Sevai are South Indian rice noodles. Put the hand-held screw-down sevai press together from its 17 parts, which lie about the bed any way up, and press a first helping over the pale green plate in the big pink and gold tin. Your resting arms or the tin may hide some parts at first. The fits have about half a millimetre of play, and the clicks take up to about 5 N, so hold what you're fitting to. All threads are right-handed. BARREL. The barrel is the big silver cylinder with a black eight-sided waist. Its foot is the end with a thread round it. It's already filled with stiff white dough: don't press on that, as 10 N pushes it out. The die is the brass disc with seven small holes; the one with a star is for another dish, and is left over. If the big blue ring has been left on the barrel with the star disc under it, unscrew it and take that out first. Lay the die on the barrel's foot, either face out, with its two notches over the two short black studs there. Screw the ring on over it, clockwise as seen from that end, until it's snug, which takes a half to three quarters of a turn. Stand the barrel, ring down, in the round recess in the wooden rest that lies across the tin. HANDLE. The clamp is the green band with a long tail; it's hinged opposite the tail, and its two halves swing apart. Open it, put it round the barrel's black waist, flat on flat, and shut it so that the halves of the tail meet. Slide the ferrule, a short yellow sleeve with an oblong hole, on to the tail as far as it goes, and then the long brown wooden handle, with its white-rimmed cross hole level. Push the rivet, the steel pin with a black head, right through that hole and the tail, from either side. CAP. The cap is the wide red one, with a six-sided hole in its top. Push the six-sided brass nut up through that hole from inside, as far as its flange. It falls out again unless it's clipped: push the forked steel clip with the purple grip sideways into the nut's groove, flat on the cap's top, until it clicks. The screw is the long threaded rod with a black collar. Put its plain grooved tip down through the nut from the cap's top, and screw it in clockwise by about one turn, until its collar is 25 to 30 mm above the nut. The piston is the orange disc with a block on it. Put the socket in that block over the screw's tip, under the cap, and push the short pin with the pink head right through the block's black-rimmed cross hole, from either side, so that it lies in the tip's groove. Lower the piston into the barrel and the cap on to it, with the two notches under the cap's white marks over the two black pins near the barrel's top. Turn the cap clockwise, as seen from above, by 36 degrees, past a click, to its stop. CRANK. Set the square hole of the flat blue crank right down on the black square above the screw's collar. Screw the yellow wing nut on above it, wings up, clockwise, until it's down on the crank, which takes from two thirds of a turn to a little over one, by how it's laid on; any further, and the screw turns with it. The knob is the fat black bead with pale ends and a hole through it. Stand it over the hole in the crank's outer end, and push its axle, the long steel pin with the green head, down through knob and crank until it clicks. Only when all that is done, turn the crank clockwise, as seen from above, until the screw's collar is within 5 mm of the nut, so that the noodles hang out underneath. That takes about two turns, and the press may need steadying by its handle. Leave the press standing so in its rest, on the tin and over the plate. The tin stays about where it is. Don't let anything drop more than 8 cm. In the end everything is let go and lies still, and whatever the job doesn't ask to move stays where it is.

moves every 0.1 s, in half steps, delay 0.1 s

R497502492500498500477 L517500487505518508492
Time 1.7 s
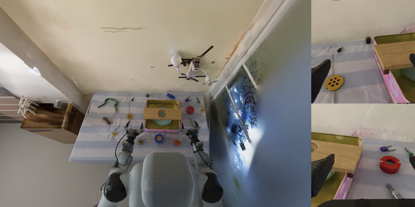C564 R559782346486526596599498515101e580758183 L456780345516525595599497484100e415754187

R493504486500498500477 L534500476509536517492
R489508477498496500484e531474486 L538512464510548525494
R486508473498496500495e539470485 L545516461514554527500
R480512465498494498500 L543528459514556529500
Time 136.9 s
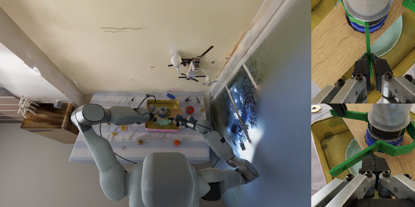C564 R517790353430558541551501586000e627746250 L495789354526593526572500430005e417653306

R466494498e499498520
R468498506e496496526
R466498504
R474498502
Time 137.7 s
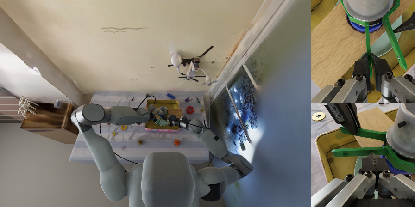C564 R506789353429558540550501587000e623749257 L495789354526593526572500430005e417653306

R490500507
R488500507
R490500505e505486516
R496500504e509484513
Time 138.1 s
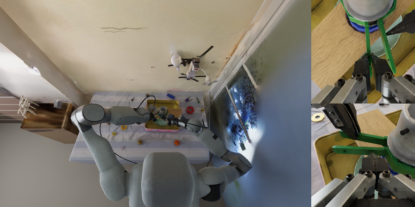C564 R504789354429558540550501587000e623748259 L495789353526593526572500430005e417653306

hold
R504500502
hold
hold
hold
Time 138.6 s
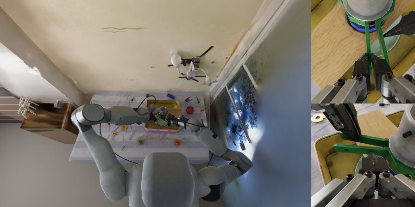C564 R504789355429558540550501587000e623747261 L495789353526593526572500430005e417653306

R498500504
R494500506
R492500505
R490500505e503488516
R488500505e505484520
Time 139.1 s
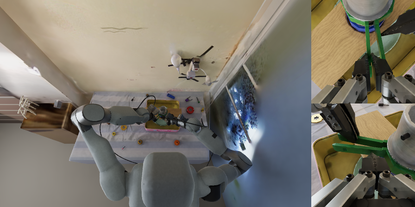C564 R503789356429558541550500587000e623747262 L495789353526593526572500430005e417653306

R492502505
R494500504
R496500502
R500500500
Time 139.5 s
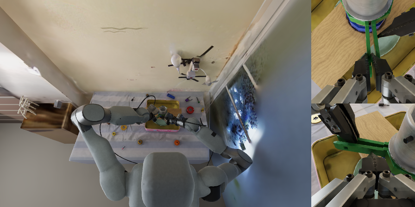C564 R502790356429558541550500587000e623745264 L495789354526593526572500430005e417653306

hold
hold
hold
L500500498500500500514
L500500498500500500506
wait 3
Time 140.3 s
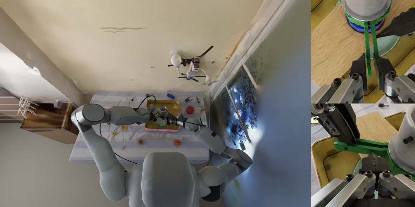C564 R502790356429558541550500587000e624745264 L495789354526593526572500430010e417653306

hold
L498490500
L498482500
L500474502
L500472504
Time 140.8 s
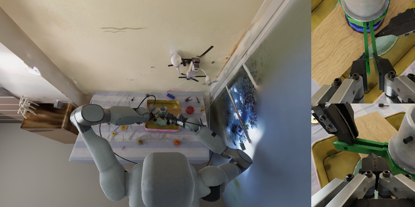C564 R502790356429558541550500587000e624745264 L495786353526593526572499430010e417652305

L500482504
L498492502
hold
hold
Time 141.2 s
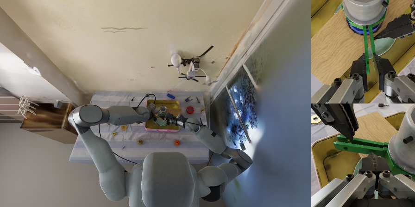C564 R502790356429558541550500587000e624745264 L495784353526593526572499430010e416650304

hold
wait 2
L500500502500500500530
L500500502500500500530
L500500502500500500522
